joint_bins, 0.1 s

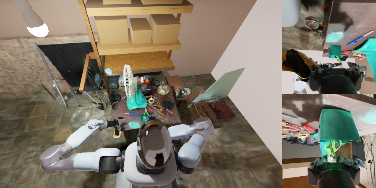R joints 10 47 -94 113 -121 -30 -56, 504 -22 126, 88 44 -16, -45 90 0, 26. L joints 51 -7 8 -106 126 10 -44, 377 181 140, 26 -87 -42, 96 29 1, 103. Camera -117 61 1216, 62 -2 -78, -1 -100 2

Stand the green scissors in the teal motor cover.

125 130 128 123 127 125 129 0 128 128 128 128 128 128 128 255
